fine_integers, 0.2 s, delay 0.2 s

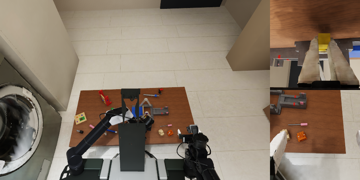R 144 -332 553, 86 -1 -52, 5 -99 10, 101. L 274 -84 309, 46 -13 -88, 23 97 -2, 16. Camera -175 -26 1455, 57 1 -82, 0 -100 -2
14353,-33226,55264,26787,1338,15134,10100,27449,-8352,30896,3059,26270,-1009,1562

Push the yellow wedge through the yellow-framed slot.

14353,-33226,55264,26787,1338,15133,10100,27449,-9248,30842,892,26349,-299,0
